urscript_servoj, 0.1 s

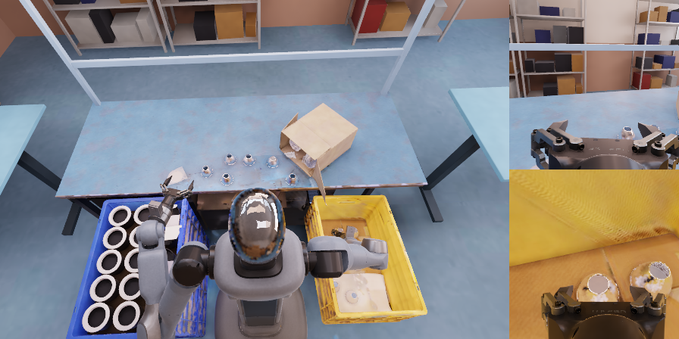R joints -46 43 -48 44 96 13 2, 345 -529 -370, 54 -13 -83, -27 -96 -2, 86. L joints 95 -63 -73 -135 -40 34 25, 421 330 250, 94 -26 -23, -27 -96 -1, 103. Camera -197 -2 1298, 53 0 -85, -3 -100 -2
servoj([-0.7945, 0.7569, -0.8407, 0.7656, 1.6710, 0.2232, 0.0313]) # right
rq_move(44) # right
servoj([1.6642, -1.1040, -1.2715, -2.3561, -0.7052, 0.5898, 0.4366]) # left
rq_move(0) # left

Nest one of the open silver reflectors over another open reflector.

servoj([-0.8052, 0.5948, -0.8400, 1.0331, 1.6729, 0.2199, 0.1338]) # right
